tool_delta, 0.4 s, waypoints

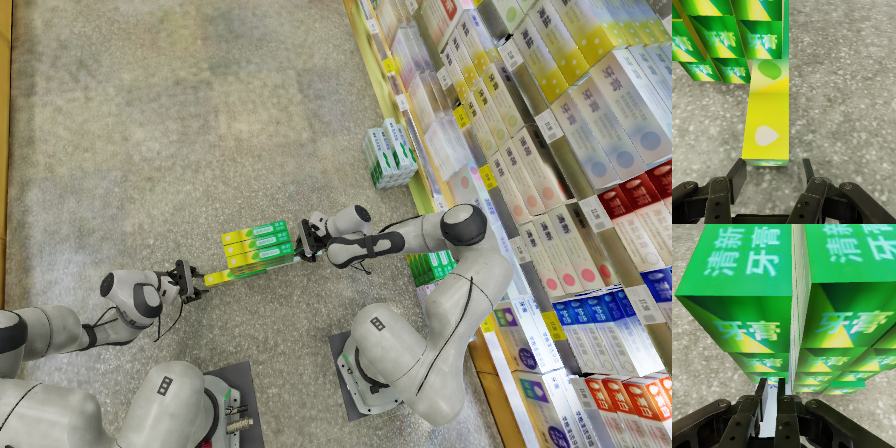R 7 1240 311, -60 78 -18, -29 0 96, 13. L -329 1288 191, 53 84 13, 30 -4 -95, 56. Camera 1317, 12 94 33, 99 -13 0

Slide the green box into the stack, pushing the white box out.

R500500500500500500499 L481492489504511502458
